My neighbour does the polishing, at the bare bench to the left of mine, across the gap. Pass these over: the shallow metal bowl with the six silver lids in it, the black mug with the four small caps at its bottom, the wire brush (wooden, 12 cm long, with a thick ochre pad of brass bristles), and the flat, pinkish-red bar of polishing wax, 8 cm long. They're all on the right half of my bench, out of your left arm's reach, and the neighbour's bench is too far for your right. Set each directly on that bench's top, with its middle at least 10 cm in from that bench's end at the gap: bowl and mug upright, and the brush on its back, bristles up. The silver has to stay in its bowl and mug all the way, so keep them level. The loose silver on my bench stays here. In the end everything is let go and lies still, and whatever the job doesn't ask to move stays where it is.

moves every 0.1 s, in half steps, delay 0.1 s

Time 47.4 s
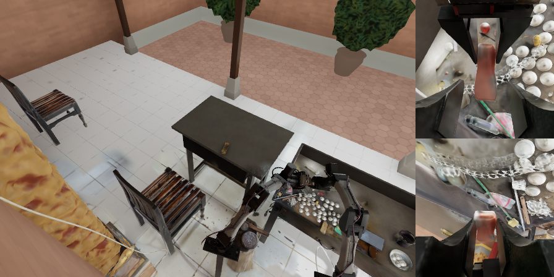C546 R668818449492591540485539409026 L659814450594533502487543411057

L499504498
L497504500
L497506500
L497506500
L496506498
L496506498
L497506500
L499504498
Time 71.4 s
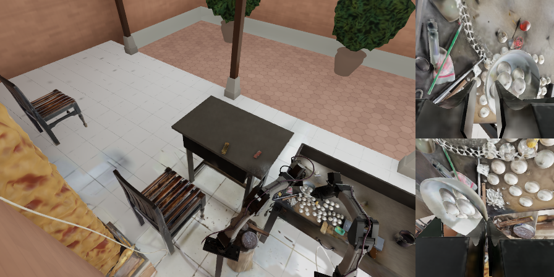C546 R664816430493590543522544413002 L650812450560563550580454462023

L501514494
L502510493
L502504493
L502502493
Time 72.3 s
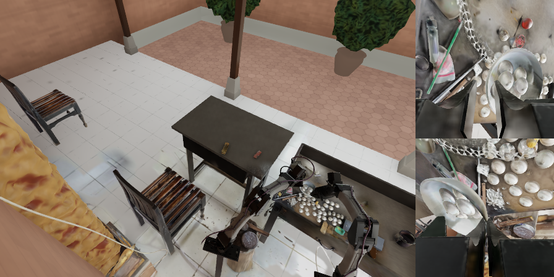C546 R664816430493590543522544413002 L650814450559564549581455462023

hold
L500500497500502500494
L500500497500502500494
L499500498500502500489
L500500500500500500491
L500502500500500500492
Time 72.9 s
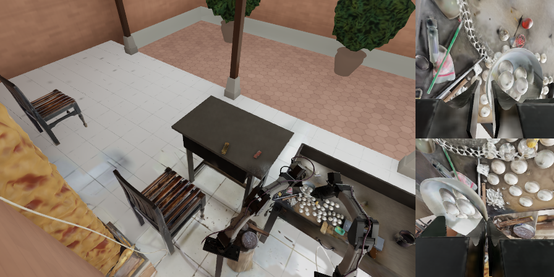C546 R664816430493590543522544413002 L650814450559564549581455462012

L498502501500500500495
L497500502500500500495
L497500502
L497502502
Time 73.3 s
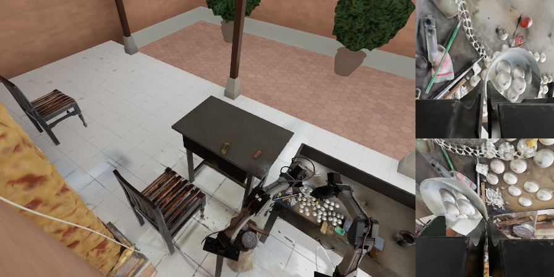C546 R664816430492590543522543413002 L650814449559564549580455462004

L497502502
L497500502500500500504
hold
R500498500502500499520
R498498501502500499520
R500498500502500499514
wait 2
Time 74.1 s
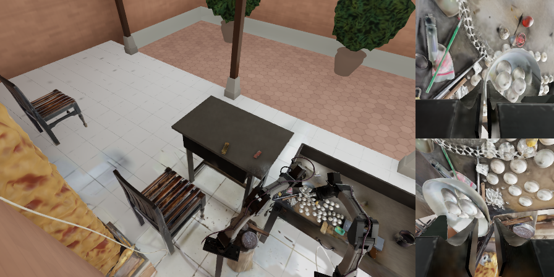C546 R664816430493590543522544413021 L650814449559564549581455462003

L502496499
R500494497
R502490496503500500500
R505472489506502498500 L501496502
R508454484510502497500 L501496502
R528440467511508495500 L495490504
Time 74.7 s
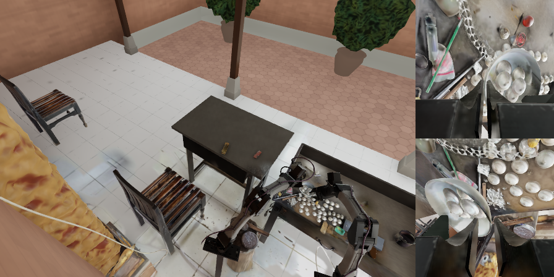C546 R664815430493589544522545413021 L650815449559565549581455462003

R549434452509514489500 L491484504502498499500
R544458455505514489500 L491484504
R559484449496516488500 L476474515502496499500
R571508441489518488500 L462462526503494498500
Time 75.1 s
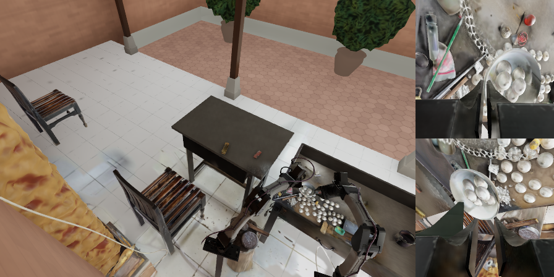C546 R668804428498585552521552417021 L650816449559565548581455462003

R584516431487520485500 L449452532503492498500
R590510427488520484505 L437444536505492496500
R589504425490518483505 L437428536507494492500
R586504427488516484500 L437420536509494491500
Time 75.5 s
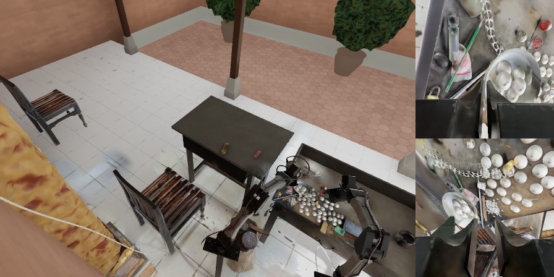C546 R680805422508586550514549414024 L642818454554568549584457468003

R561510441488510487500 L460424527509498491500
R558516440486510488506 L462434526510498493500
R562518435485510486506 L457444526508498494500
R577516426485512486500 L446446532508498494500
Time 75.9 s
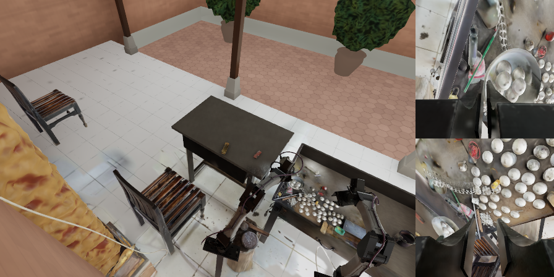C546 R691805416517586548509547412030 L634815460552568552585456471003

R561510438486510488500 L460442527510500493500
R560510439486508488506 L456438532511498492500
R560514436485508489506 L456438532511498492500
R571518428483512487500 L450440537510498490500
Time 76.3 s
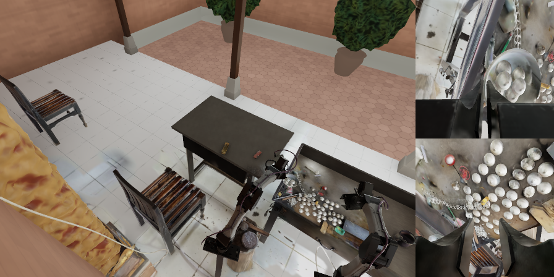C546 R702805411525586544506544410035 L626816464550569553587457474003

R557516436485510489500 L465438530512500489500
R554514438485508489505 L462438536513498491500
R557514439485508489505 L462438536515500489500
R572514430485512489500 L455438540515498489500
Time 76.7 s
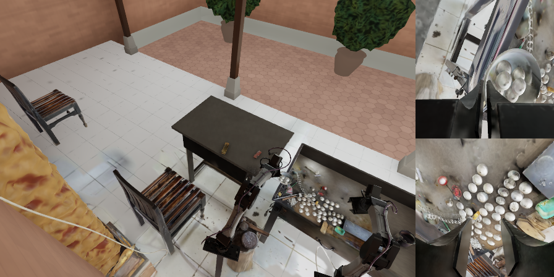C546 R712806405531587539502541409040 L618817469548570553588457478003

R557514439486510491500 L468436531515500489500
R553516441486510491500 L466436538516498491500
R556516441483508490500 L464438539517500490500
R572518435483512490500 L456440545517498490500
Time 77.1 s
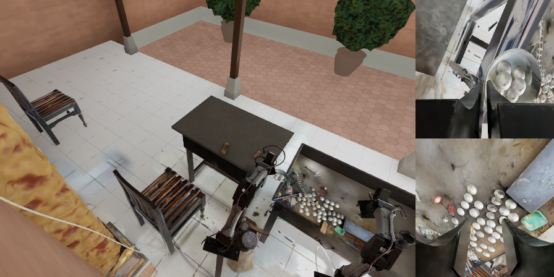C546 R723807398538586533496537407041 L610817475546570555588457480003

R557518446484510492500 L469440535516500491500
R558520450484508492500 L464440539516500491500
R562522452484508492500 L467442539516500491500
R577526446481512491500 L459444545516500491500
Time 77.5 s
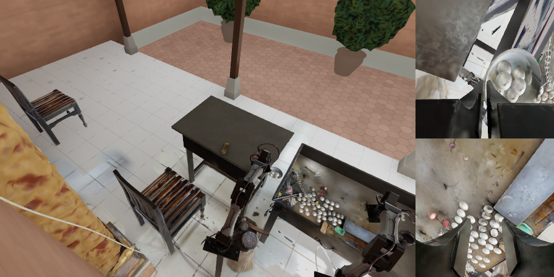C546 R731807392543586528492534406041 L603818480544570556589457483003

R567524456484510492500 L471444538516500491500
R568520460484510492500 L466448542516500491500
R572514462486510491500 L467454544517500493500
R589514455485512489500 L462458550517498493500
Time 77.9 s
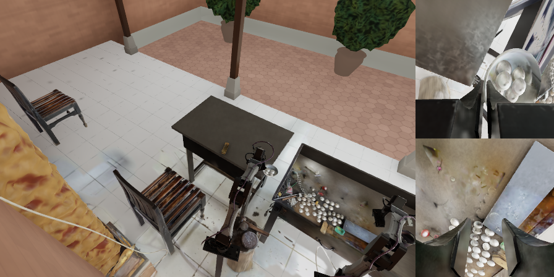C546 R741810385546586520486529405041 L596818484543569557589457485003

R569514462486510491500 L472460543515500494500
R568516460484510492500 L470466547514500495500
R571516458484510492500 L469472550514500495500
R586518452483514490500 L464478556512498493500
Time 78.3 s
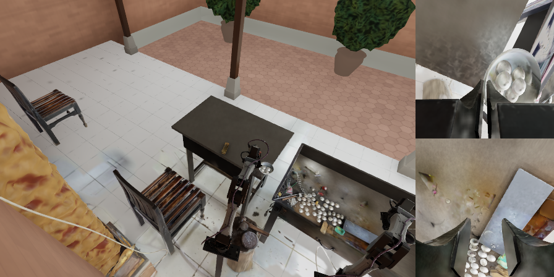C546 R751811381550585513481526405041 L589816489542568560589456487003

R568518458485510493500 L473486547511500495500
R566520459484510495500 L469496550509500496500
R571518458481510494500 L471498551510500497500
R585520450480514493500 L465498560510498497500
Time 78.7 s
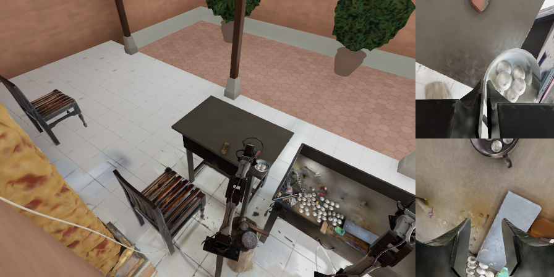C546 R761813375553584506476522406041 L582818494541568561589456490003

R563522454482512496500 L477492549510500497500
R559526452480512497500 L469496552510498497500
R560524454480512497500 L471500551510500497500
R567524453480514497500 L469506555510498497500
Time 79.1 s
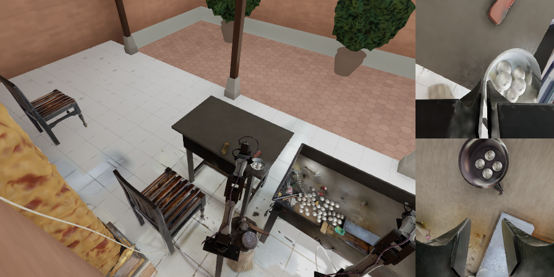C546 R772815371556583498470518406041 L576820500539567563589456492003

R551526455482512499500 L475502548510500497500
R540528456481510501500 L481504541510500497500
R532526462482508503500 L490500540512500496500
R531526465484508502500 L494498542512500496500
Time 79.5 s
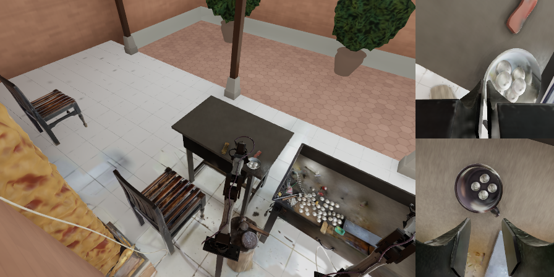C546 R780817367558581491465515408041 L571825504537568563590456495003

R526528464484508505500 L492498540512500496500
R520530463484508505500 L491496539513500498500
R518526467484506505500 L493492535513500498500
R509526469485506506500 L496488532512502496500
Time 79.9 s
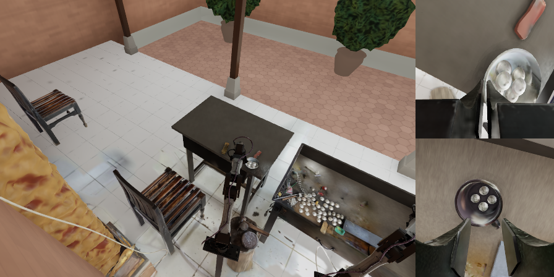C546 R785818365559580487462514409041 L569828506536568564590456496003

R509524469485506506500 L498494531510502497500
R509528469485506506500 L500496530510502497500
R508530467483506507500 L498498531510500497500
R504530468486506508500 L500492527512502499500
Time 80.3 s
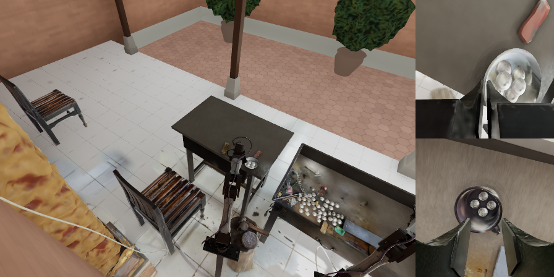C546 R787819364559579485460512409041 L568829508536568564590456497003

R500526470486504508500 L502486526512502499500
R497522472489504508500 L501484524512502499500
R497522475489504508500 L501484524510502497500
R497522475489502508500 L501484524510502497500
R497522475489502508500 L502484523510502497500
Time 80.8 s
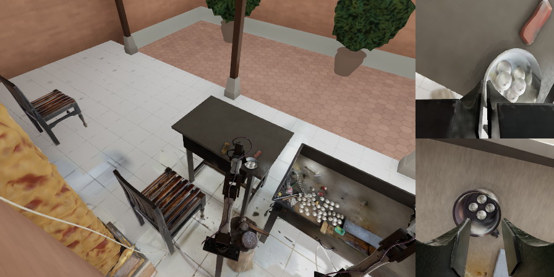C546 R788819364559579483459511409041 L568830509536567565589455496003

R495520476489502508500 L501486519509502499500
R495514484492502506500 L502490513506502498500
R497504492 L503494508
hold
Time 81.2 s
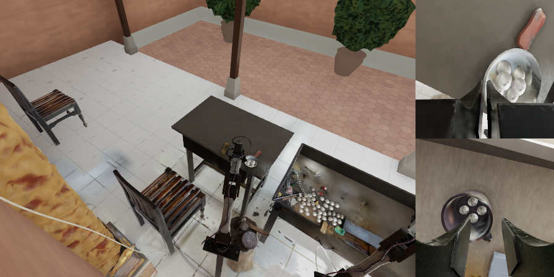C546 R787822361556580479458506410041 L568828511537564567589455494003

hold
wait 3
R501506502 L500504500501498502500
R501514502500498503500 L500508503
R500526500496498505500 L500514503
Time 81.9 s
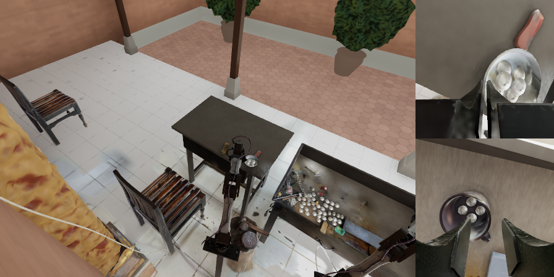C546 R787822360556580478458505409041 L568828511537564567589455493003

R499538498496498508500 L500522500
R499532498498500507500 L499522498
R500528500 L498526494
R500522500498500504500 L497528492496498505500
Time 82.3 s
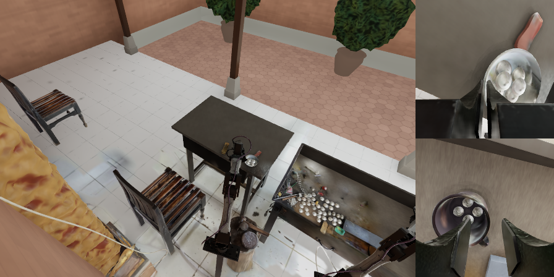C546 R787827360553582477458502409041 L568828513538562568589454493003

R500520500 L497532490495498504500
R499524498 L496532488494498505500
R499522498498500504500 L496532488494498505500
R499522498 L496532488494498505500
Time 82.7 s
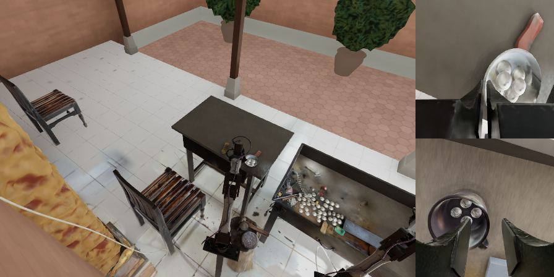C546 R787829360552582476458500409041 L568829513538562569589455492003

R499526498 L496532488494498505500
R499526498498500504500 L496530488494498505500
R499522498 L496528488495498504500
R500518500 L496526488495498504500
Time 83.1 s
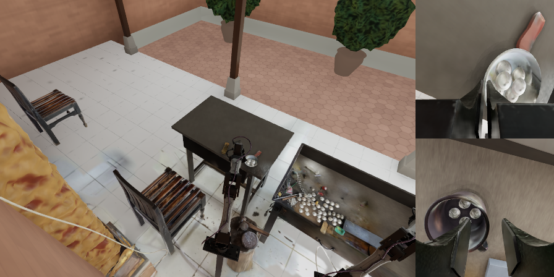C546 R787831360551583476459499409041 L568830513538562568589455492003

R500512500 L496526488495498504500
R500508500 L497518490495498504500
R500508500 L498508497
R500508500 L496504498
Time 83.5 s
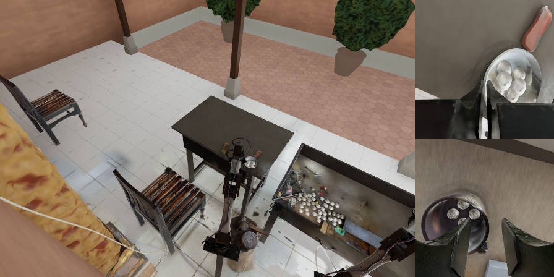C546 R786832360550583475459498409041 L568832512537564567589455493003

R500506500 L496504498
R500506500 L496504498
R500506500 L496504498
R500506500 L496504498
R500506500 L496504498
R500506500 L496504498
R499506498 L496504498
R496506498 L496504498
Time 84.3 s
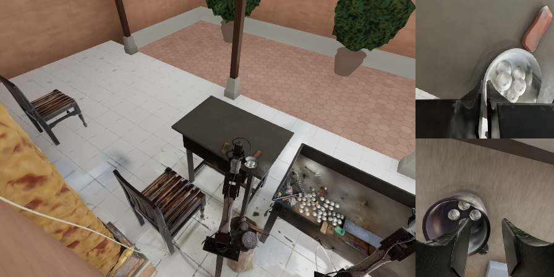C546 R787832360551583476459499409041 L568832512537564567589455493003

R496504498 L496504498
L498504497
L498504497
L498504497
